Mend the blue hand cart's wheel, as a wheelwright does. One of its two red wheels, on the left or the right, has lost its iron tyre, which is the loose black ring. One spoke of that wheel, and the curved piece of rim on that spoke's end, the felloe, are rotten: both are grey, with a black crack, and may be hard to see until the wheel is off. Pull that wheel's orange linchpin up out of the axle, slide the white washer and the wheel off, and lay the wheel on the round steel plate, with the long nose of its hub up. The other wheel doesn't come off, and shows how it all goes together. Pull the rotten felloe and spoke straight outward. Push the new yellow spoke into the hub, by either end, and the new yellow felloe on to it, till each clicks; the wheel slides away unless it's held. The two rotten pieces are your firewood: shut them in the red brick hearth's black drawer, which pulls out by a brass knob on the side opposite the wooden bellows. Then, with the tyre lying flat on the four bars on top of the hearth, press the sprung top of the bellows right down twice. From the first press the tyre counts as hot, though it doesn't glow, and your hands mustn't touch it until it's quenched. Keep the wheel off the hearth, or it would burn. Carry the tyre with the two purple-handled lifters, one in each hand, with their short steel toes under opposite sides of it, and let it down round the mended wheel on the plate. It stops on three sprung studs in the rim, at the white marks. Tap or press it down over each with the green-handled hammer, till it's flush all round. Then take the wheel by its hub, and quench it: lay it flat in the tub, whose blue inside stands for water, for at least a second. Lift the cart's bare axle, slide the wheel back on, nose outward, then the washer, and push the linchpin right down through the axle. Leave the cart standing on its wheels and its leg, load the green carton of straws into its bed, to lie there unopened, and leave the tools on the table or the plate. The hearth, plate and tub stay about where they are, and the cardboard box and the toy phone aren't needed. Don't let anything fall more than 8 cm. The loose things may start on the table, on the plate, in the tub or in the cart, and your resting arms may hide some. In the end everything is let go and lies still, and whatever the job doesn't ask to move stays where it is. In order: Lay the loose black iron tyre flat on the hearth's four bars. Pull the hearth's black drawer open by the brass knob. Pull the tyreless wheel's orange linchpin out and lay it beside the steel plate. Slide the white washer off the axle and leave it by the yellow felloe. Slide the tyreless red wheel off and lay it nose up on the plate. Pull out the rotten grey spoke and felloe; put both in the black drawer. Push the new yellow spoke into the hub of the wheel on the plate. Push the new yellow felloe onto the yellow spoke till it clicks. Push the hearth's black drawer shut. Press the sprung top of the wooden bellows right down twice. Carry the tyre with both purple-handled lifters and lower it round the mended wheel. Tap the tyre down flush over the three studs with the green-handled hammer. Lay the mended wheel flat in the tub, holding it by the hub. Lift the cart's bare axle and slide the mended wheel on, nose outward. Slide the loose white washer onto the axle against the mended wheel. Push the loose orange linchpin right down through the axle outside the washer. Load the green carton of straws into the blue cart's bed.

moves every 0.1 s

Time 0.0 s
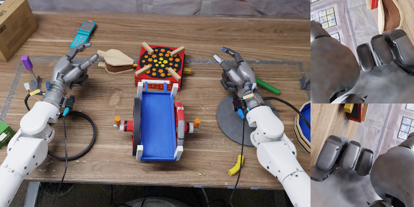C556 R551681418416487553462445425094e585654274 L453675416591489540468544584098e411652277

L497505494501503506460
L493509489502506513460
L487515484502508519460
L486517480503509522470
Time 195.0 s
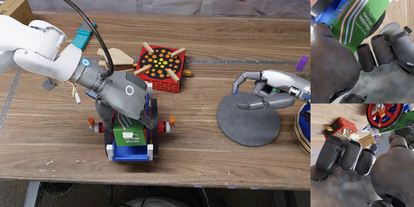C556 R552655360417553483517495401031e615634253 L482663347496598518600503508070e389613303

L499508497
L500508497
L500508498
L500507498
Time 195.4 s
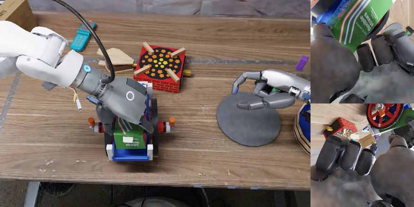C556 R552655360417553483517495401031e615634253 L482666346496598519600503508070e389614302

L500507498
L500508498500501500490e499497500
L500508498e498496501
L500507498
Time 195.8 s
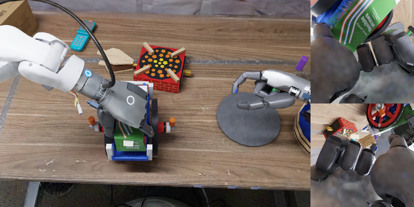C556 R552655360417553483517495401031e615634253 L482669345496598519600503507070e389614301

L500507498
L500507498
L500505498
L500505499
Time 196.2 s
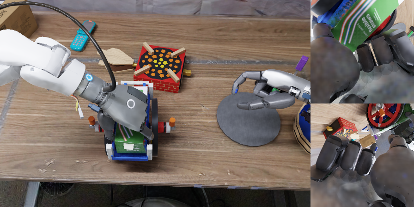C556 R552655360417553483517495401031e615634253 L482671345496598519600503507069e389615301

L500506499
L501508498500501500490
L501505499e499495502
L501505499e498494502
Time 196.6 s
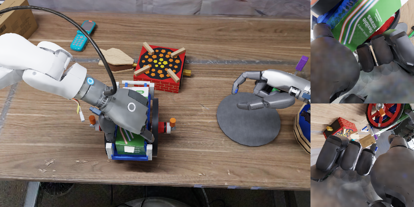C556 R552655360417553483517495401031e615634253 L483674344496598519600503506069e389615301

L500505499
L499504498
L499503499
L500503499
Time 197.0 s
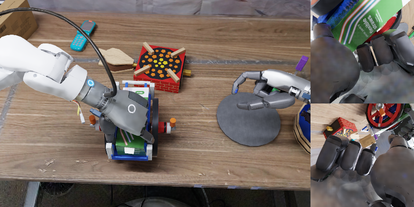C556 R552655360417553483517495401031e615634253 L483675344496598519600503506069e388615300

L500502499
L499502499
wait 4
L500501500500500501522
L500501500500500501522
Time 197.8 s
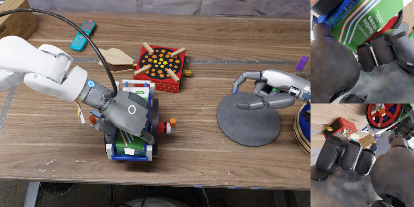C556 R552655360417553483517495401031e615634253 L483676344496598519600503506077e389615300

L500501500500500500517
hold
hold
hold
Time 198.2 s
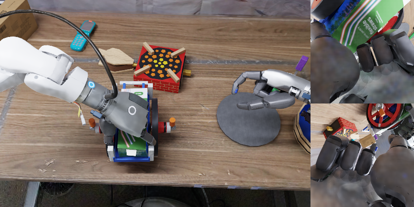C556 R552655360417553483517495401031e615634253 L483676344496598519600503506086e388615300

hold
L499490501
L499481501
L500476501
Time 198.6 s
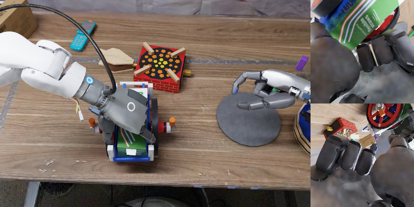C556 R552655360417553483517495401031e615634253 L483671344496598518600503506086e388613301

L501477501
L501481501
L501485501
L500492501
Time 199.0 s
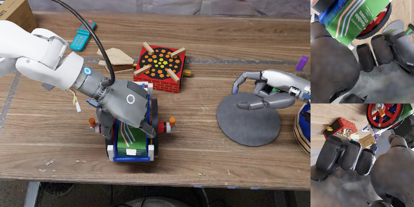C556 R552655360417553483517495401031e615634253 L483665344496598519600503506086e387610302

L500496500
hold
hold
hold
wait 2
